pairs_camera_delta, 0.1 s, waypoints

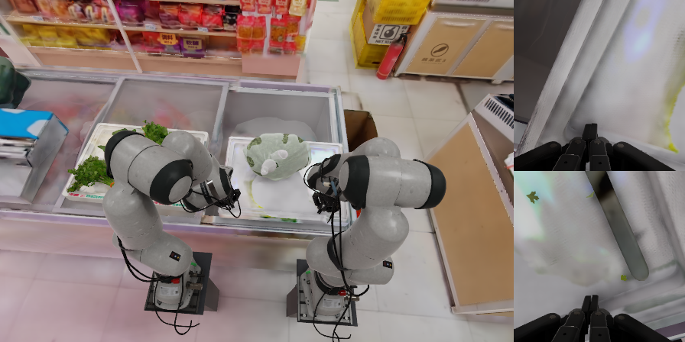R 292 185 1261, -19 66 73, 85 48 -21, 5. L -115 160 1272, 24 58 78, 90 -43 4, 4. Camera 1226, 2 -50 -86

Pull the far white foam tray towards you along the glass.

R: position x=-2 y=+26 z=-15 rotation rx=-1.6 ry=+0.2 rz=-0.1 grip=+1 | L: position x=-5 y=+22 z=-13 rotation rx=+2.0 ry=+0.1 rz=-0.3 grip=+14
